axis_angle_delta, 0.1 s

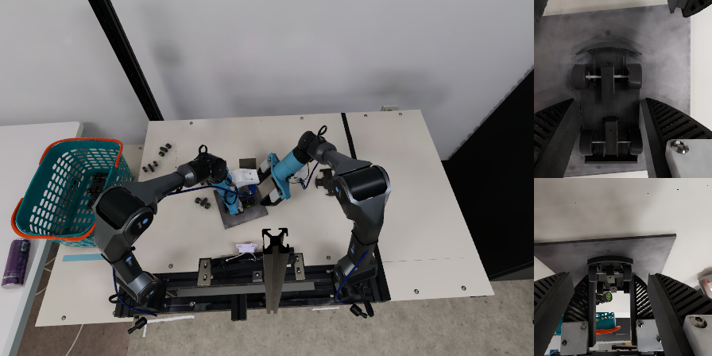R 278 -48 197, -15 60 -78, -98 -20 3, 67. L 263 31 164, 4 -21 -98, -98 -20 0, 49. Camera -172 -49 1061, 50 -2 -86, -5 -100 -1

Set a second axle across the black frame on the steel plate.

right position: 0.2 0.0 0.6; rotation: 0.02 -0.86 -0.52 0.5; gripper: 6.8
left position: 0.0 0.0 0.0; gripper: 3.6
